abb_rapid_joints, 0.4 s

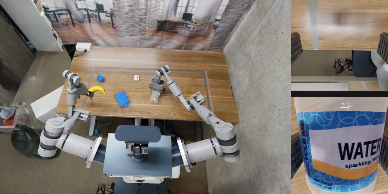R joints -41 100 77 -67 13 100 52, 536 -107 42, 17 -5 -99, -29 -96 0, 66. L joints 42 92 -98 -108 -22 148 -29, 389 428 157, 4 -1 -100, 0 -100 1, 81. Camera -150 -27 1259, 46 1 -89, 4 -100 1
T_ROB_R: MoveAbsJ [-40.8,99.7,77.4,-66.6,12.5,99.7,52.0], vmax, fine, tool0;
T_ROB_R: g_MoveTo 66.0;
T_ROB_L: MoveAbsJ [41.9,91.9,-98.4,-108.4,-21.8,148.5,-29.2], vmax, fine, tool0;
T_ROB_L: g_MoveTo 80.6;

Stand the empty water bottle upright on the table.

T_ROB_R: MoveAbsJ [-41.6,98.6,70.4,-76.2,10.0,102.1,57.4], vmax, fine, tool0;
T_ROB_R: g_MoveTo 61.7;
